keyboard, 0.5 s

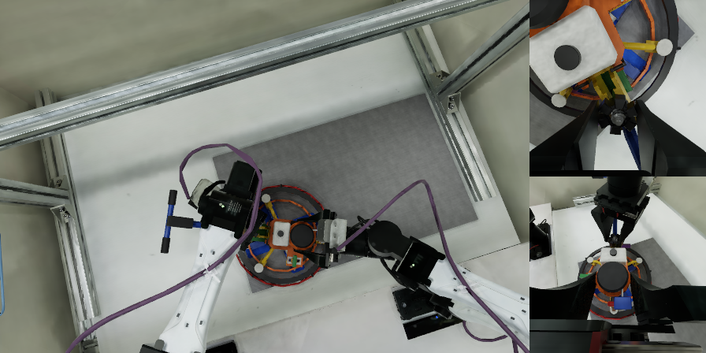R 80 804 22, -96 27 11, 11 -3 99, 62. L -32 827 35, -2 100 0, -54 -1 -84, 40. Camera 956, 0 98 19, 100 0 0

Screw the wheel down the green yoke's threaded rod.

R> d1 r1 x40 L> e35 j1 x40
